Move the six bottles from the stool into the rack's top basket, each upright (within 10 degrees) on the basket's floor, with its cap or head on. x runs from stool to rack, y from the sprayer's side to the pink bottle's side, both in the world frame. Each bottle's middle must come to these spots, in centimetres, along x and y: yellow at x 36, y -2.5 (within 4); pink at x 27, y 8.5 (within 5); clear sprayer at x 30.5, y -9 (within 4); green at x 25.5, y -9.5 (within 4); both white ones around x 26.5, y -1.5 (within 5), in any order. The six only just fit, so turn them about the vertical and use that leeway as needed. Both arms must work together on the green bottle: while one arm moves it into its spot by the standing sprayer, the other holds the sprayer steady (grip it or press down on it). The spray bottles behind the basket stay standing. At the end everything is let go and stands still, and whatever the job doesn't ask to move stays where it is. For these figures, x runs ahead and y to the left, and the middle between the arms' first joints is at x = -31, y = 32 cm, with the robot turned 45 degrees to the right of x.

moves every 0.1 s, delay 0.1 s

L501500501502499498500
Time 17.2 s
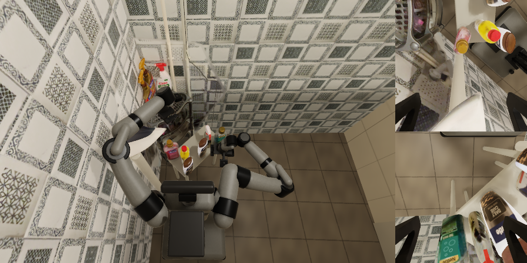C562 R534794367493600499400493502089e597738308 L460727392502600501568499426089e430664321

L502503501503499496500
L511506506504499494500
L519512510504500492500e502502503
L528516514502502491472e510502509
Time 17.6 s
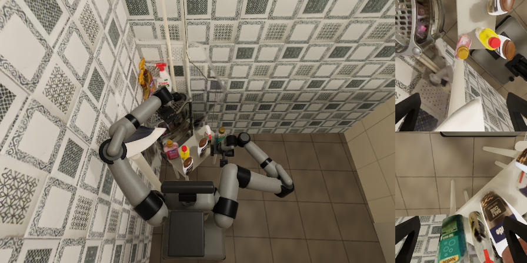C562 R534794367493600499400493502089e597738308 L462728393508599506569499428089e428665321

L529516515501503493472
L535514515501505492485
L523512508499503495500
L518517505499502494500
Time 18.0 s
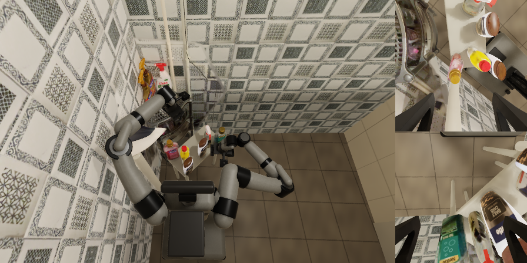C562 R534794367493600499400493502089e597738308 L473733398518598507565494424060e431666325

L525520506501503491500
L531525506501504489500
L519518502499502493500
L517520501502499495500
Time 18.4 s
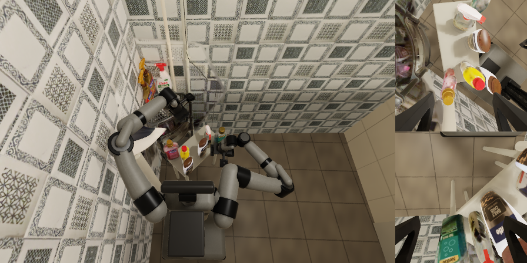C562 R534794367493600499400493502089e597738308 L483741401530595507561487422061e430670330

L521525502505497494500
L520526500504498494500
L516531500503496495500
L518532502506494495500
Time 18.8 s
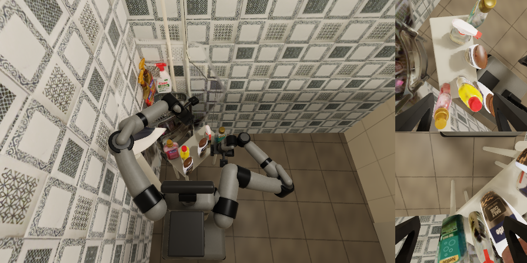C562 R534794367493600499400493502089e597738308 L490747402535592515563489423061e429673332

L515527499505496496500
L514529498505495496500
L517530501507492496500
L516529498505494497500
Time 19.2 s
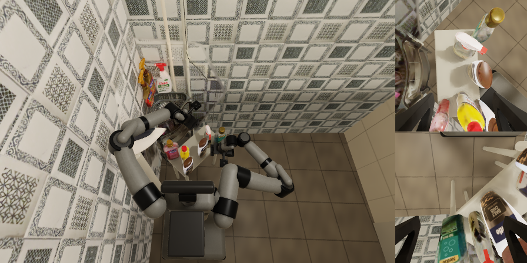C562 R534794367493600499400493502089e597738308 L496757404539588528569493428061e428677335

L516533497505494497500e509509510
L518532500508492496500e513509511
L518531497507493497500
L521528499507494496500
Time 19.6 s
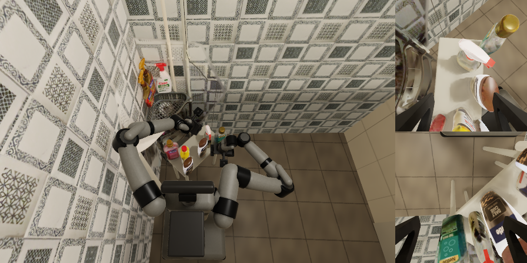C562 R534794367493600499400493502089e597738308 L501769404538583541576497435061e431681339

L518532500507493496500
L511526496503496498500e524502508
L512519498503497499500e529498506
L514511507507496497500
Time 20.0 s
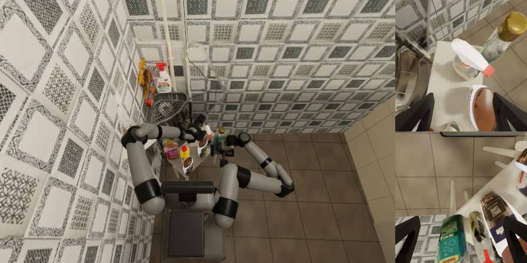C562 R534794367493600499400493502089e597738308 L506781403537578550581499442061e438686344

L515516503506496497500
L511518499502497499500
L509513502502498499500
L508508505503498498500
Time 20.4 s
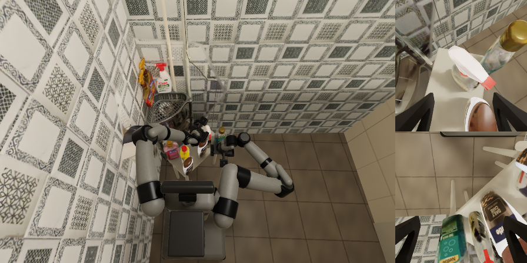C562 R534794367493600499400493502089e597738308 L510785405537573557584500446061e448686346

L504510502
L504510501501499500500
L505508502
L504509501501499499500
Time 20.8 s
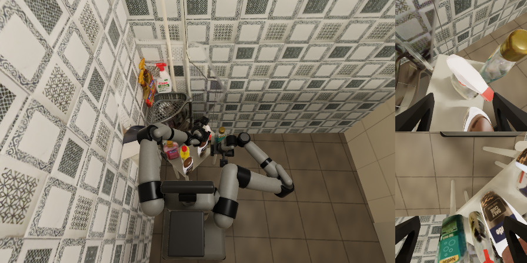C562 R534794367493600499400493502089e597738308 L512787407536571561585501447061e452688347

L504509501
L502507500
L501504499
L500503500
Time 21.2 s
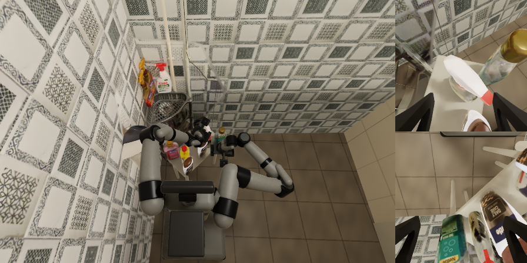C562 R534794367493600499400493502089e597738308 L513789407537570561585501448061e454689347

L500503500
L500503499
L500503499
hold
hold
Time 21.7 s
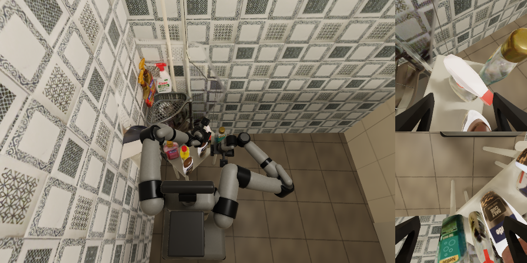C562 R534794367493600499400493502089e597738308 L513790407537570561585501448061e454690348

hold
hold
L503505505501498500500
L506509510
L511513511
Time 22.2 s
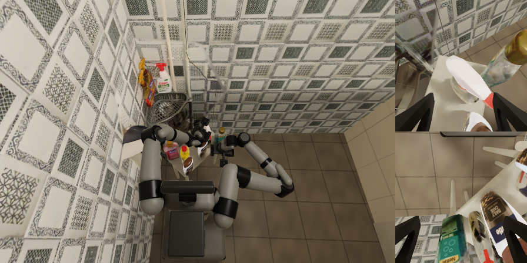C562 R534794367493600499400493502089e597738308 L513791409535569563586502450061e455691348

L512515511499499500500
L511515510
L510514508
L508511506
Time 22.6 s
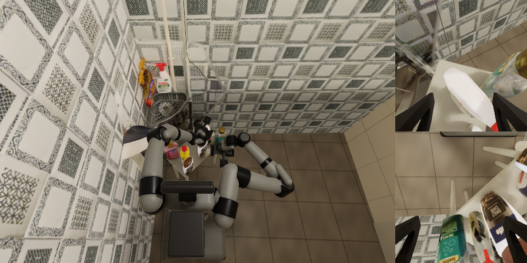C562 R534794367493600499400493502089e597738308 L516796415534569564587502451061e459697350

L506509505
L505507502
L504505501
L503503499499500499460e496505502
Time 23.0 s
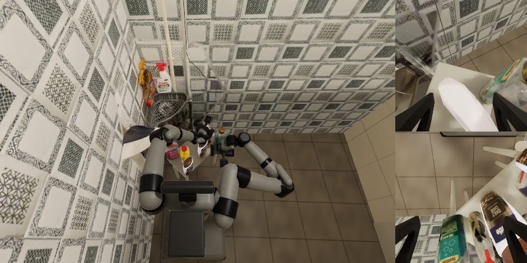C562 R534794367493600499400493502089e597738308 L518799417533569564588502452061e461701351

L502502499499500499460e495504502
L499503498499500500460
L498503498499501501464
L499503498499501501464
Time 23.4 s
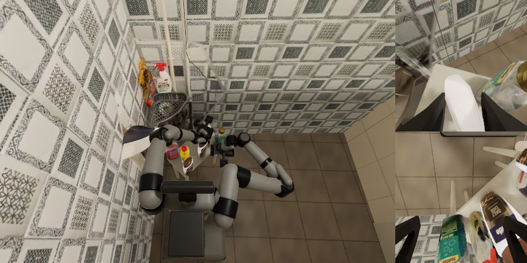C562 R534794367493600499400493502089e597738308 L520798417535568564588500452037e460702352

L498503497499501501464
L498501498
L498498499
L498491499
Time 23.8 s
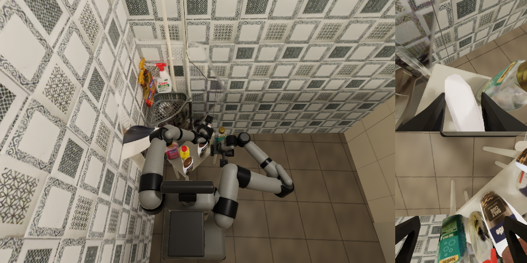C562 R534794367493600499400493502089e597738308 L519798417535569564588501452037e460701352

L500483499
L501474500
L504463504
L503464505
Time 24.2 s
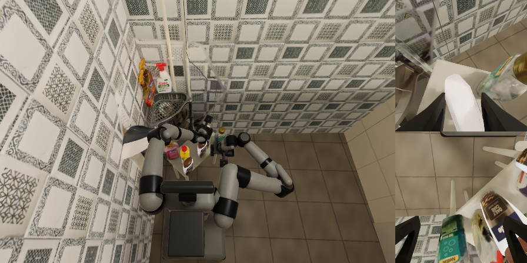C562 R534794367493600499400493502089e597738308 L518794415534571562587501451036e459697350

L502470504
L501483502
L503490503
L504494502
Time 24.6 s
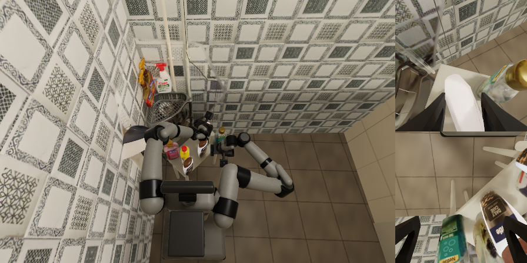C562 R534794367493600499400493502089e597738308 L517786416533571563587502451036e458691348

L504495502
L505495501
L504495501
L504495501
L502497501
L501498501
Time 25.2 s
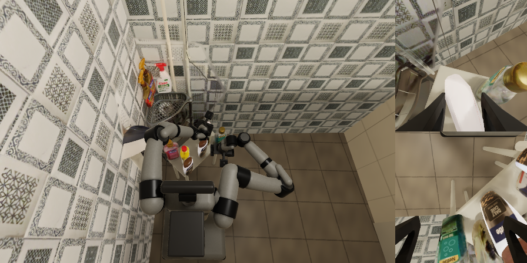C562 R534794367493600499400493502089e597738308 L518785416534570563587502451036e458691348

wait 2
L498494502
L496489504500502500490
Re502485503 L494485505500503500490
Re503480504 L493486506500503500490e481498500
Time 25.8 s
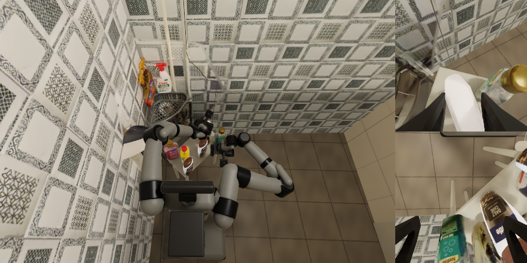C562 R534794367493600499400493502089e597738308 L518783417535570562586501450036e457689348

R503498502 L492488506500503501490e479501501
R502499503 L489491507500502500490
R499502499 L485496505499503502490
Re501482504 L488494505499504501490
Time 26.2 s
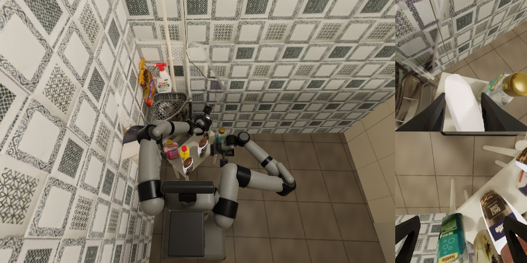C562 R534793368494600500400494502089e597733309 L516777420539569561584500446036e451688347

Re501479504 L490490507500504501490
R503497503 L489489509501503501490
R501498503 L490492508e491499499
R499502497 L491492508500503501490e490500499
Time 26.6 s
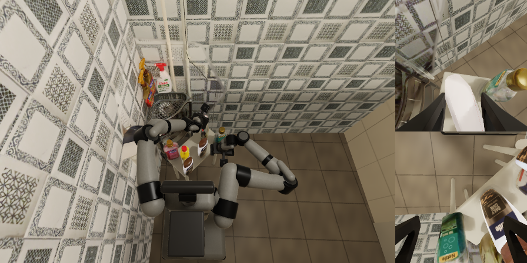C562 R534793368494600500400494502089e598730310 L513774421541570558581500442036e449685346

R499502498 L491493508500504500490
Re500486502 L487494508500503501490
Re500485503 L487491510500503501490
R502497502 L487490510500504501490
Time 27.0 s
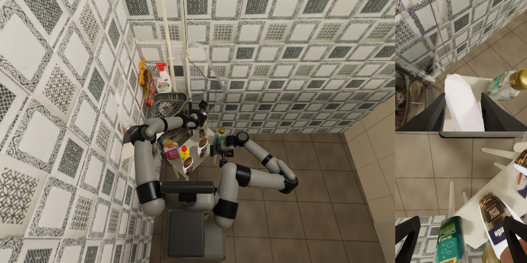C562 R533794367493600498400493502089e598728310 L510771424545570556578500438036e446685345

R501499501 L487490510501503501490
R499501498 L488490509501503501490
R499501498 L491493507e492500499
R499501500501500500500 L489493508500503501490e492501499
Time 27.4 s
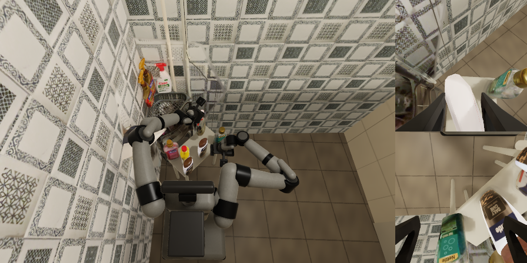C562 R534794367493600499400493502089e598726310 L507767427547570553575500433036e444683344

R500500503503501499500 L489493508500503500490
R499499502503501499500e500489500 L486494509500503501490
R498499501503501499500e500487500 L487492510500503501490
R500497503503501499500 L488490510500503501490
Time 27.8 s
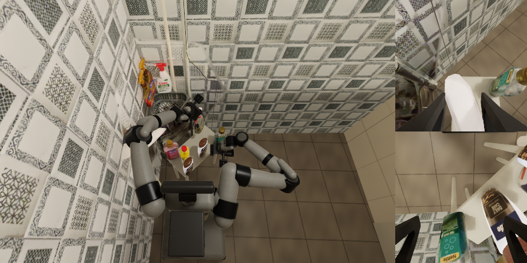C562 R534795368494600502400494504089e598724310 L504764430550570551571500430036e442683343

R500496505504501499500 L488490510501503501490
R498498502503500499500 L489490509501504500490
R498499501 L491493507
R498499506502500500500 L490492507500502501490
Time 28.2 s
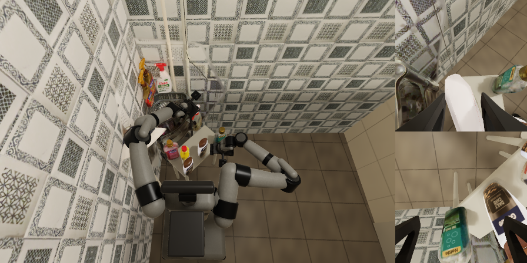C562 R534794369496600506400496505089e598722310 L500760433553570548567500426036e441682342

R498498510501501499500e497499507 L491491508
R498497513e495500510 L489488509501502501490
R499496516501501498500 L489488509501503500490
R499495517502501498500 L489489509
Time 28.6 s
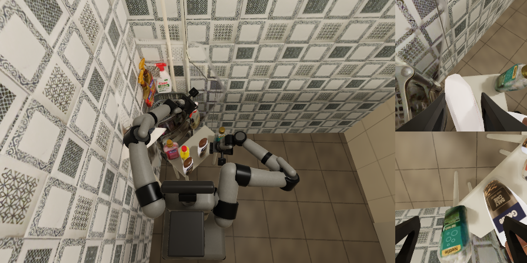C562 R534794373497600507400497507089e597723312 L497757435555570546565500424036e441681342

R497497513 L488489510500502501490
R497498512500501499500 L489490508500503501490
R497498509 L492492507
R497498508499501499483e495496509 L493492506
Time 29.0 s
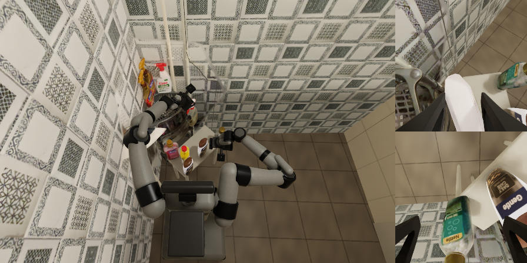C562 R534793379499600509400499508089e595726316 L493753438556570544562500421036e441681342

R498498510499501499483e494495511 L491490506
R498496515500501499490 L490488507501501501490
R497495516 L489487508
R497497513500500499500 L489487508
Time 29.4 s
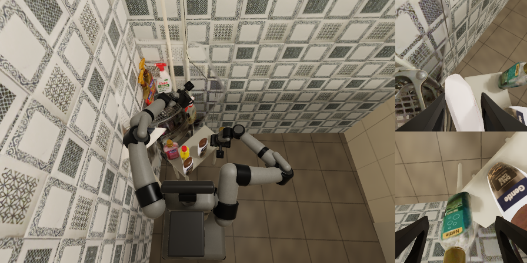C562 R533792383501600508401500511071e593726319 L491750440557570543560500420036e441680341

R497497512499501498500 L489487508500500500490
R497497512e492495513 L489488507
R497497510e494491510 L491491506
R497497508502500498500 L492491504
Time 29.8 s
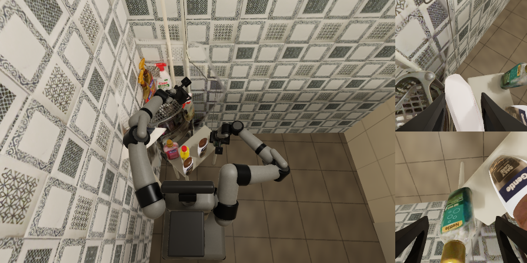C562 R533792388503600506401502512071e591726323 L488745443558569543560500420036e441680341

R497496508504501497500 L492488504500498501490
R498499506504502497500 L491485505500496501490
R497499505503501497500e497492503 L490484505501495501490
R498499505503501496500e497490504 L490485505501496501490
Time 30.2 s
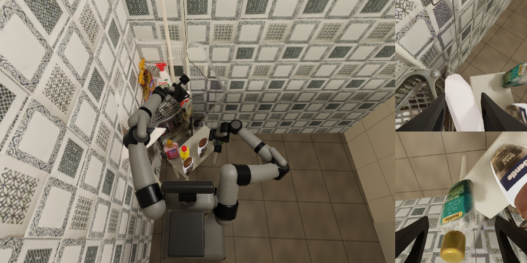C562 R533791391506599510401505515071e590725325 L485741444556570544561500421036e441679340

R498497508504502497500 L490486505500496500490
R499496510505503497500 L490485506500495500490
R498498505503501498500 L492488504500496500490
R498499501503500497500 L491492505
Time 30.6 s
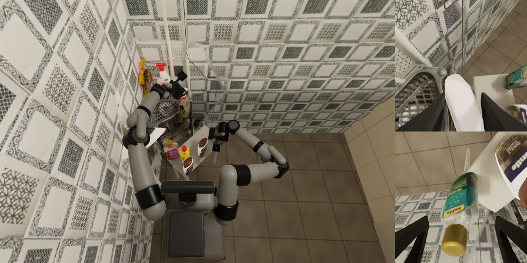C562 R533791394511598515402508519071e589723326 L482736445553570547565500424036e442677339

R498500500504500497500e499491501 L487495506500497500490
R498500499504501497500e499489501 L483496508500496500490
R499498502504501497500 L484499507500497500490
R501496504505502496500 L484499507500497500490
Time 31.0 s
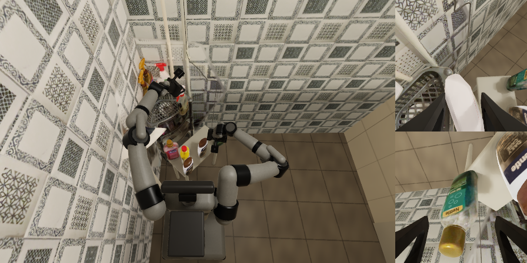C562 R532791394514597519403510521071e589722326 L478733448553570549568500427036e442677339

R499498501505501497500 L484498507
R498500499504501497500 L484497507500497501490
R500500499502501497500e499492500 L489499505
R500501497502500497500e499491500 L490503505
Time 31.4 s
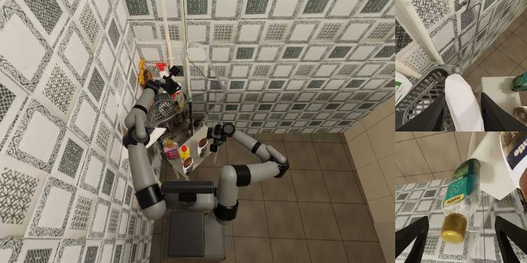C562 R532790396519595525404513524071e589721326 L473731450551569551570501429036e441678340

R500498501504500497500 L487506506
R500496504506501498500 L485507507
R499499499505501498500 L486507508
R500501498504501497500 L486505509
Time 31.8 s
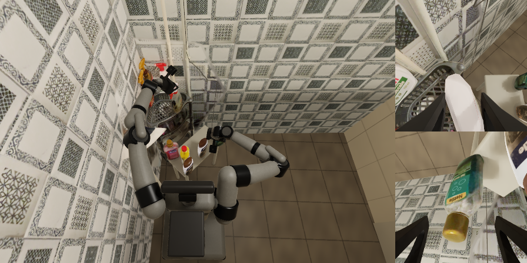C562 R532790396522593530405514527071e588720326 L468733452550570551571500429036e441680341

R500501498504501497500 L488506508500499500490
R500501497504501497500e498492500 L489507507
R499501497502501498500e498490501 L491506505
R500498501504500498500 L492508506
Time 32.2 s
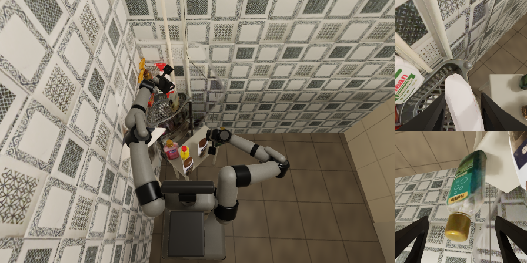C562 R532791395526591533406516529071e588719325 L463735455550570551571500430036e442683344

R501495506507501498500 L493510507
R499499500506501497500 L492512508
R498500497506501498500 L492514507
R500501498506501497500e499494499 L492513507
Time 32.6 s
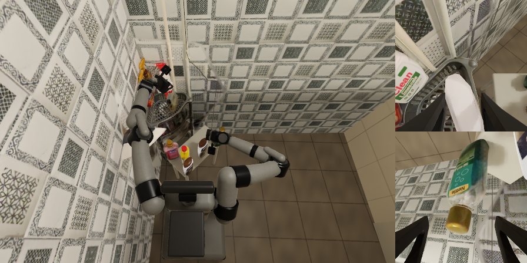C562 R532789397529586541407516533071e588718325 L460738458550570552571501430036e443686346

R500501497504500497500e498492500 L493511506
R499498500507500498500 L495513505
R500494506511501498500 L496515504
R497500499509500498500 L497517503
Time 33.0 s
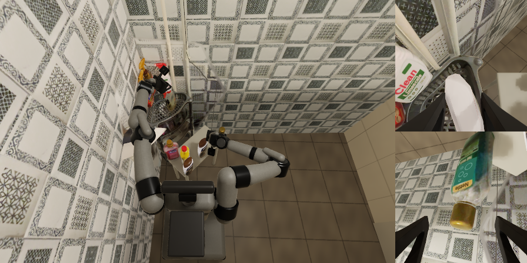C562 R533789397534581548408516536071e588717325 L457742460550570552571501430036e444690348

R499502497508500498500 L496515503
R500500498510500498500e498495499 L497514503
R500499498511500498500e498494499 L499514502
R499497502512499498500 L500514501
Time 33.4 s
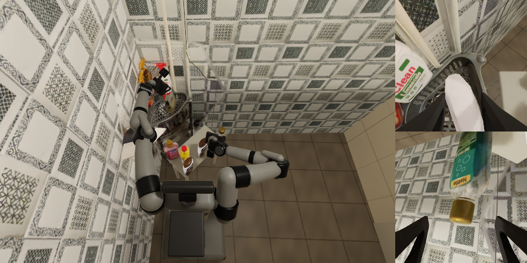C562 R533790396536573558409514539071e588718324 L456747461550570551571500430036e445693350

R500495505509499499500 L500510501
R500500499507499499500 L499508501
R500501499509499499500 L499508501
R499501499510498500500e498500500 L498510501
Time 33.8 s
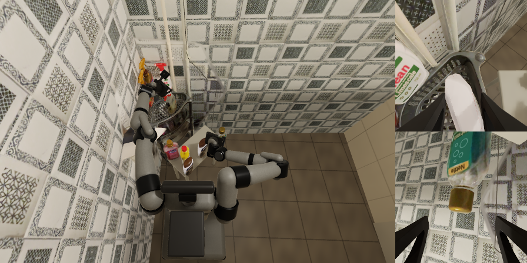C562 R533788398536563569409509539071e588718323 L457750461551570551571500429036e445695350

R501502499507499500500e497498501 L499510500
R501500502507499499500 L499510500
R499495506509499499500 L498509500
R500501501507499499500 L498509500
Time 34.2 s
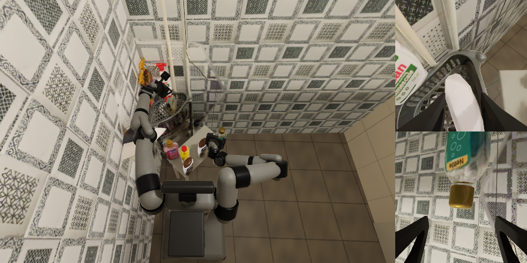C562 R533788399536554576408505540071e588719323 L457753461551570551571500429036e444696351

R501504499506499499500 L498508500
R501503500506499499500 L498508500
R501503499503500499500 L497507500
R501503500502500499500 L498506500
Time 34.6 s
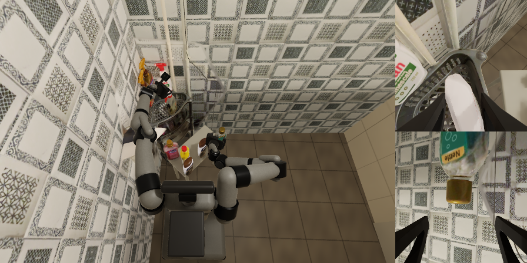C562 R533788400535547581408502539071e587722323 L457755461551569551571500429036e444697351

R501502502503500499500 L498505500
R502503503503500499500 L498505500
R502504502503500500500e496499505 L498506500
R502503502504500500500e495499506 L498506500
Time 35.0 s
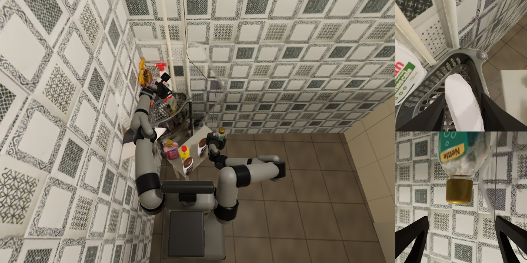C562 R534789401536543583408501539071e587723324 L457755461551569551571500429036e444697351

R501501504504499499500 L498506500
R499498506504499499500 L498507500
R500500504503500499500 L498507500
R500500503 L498506500
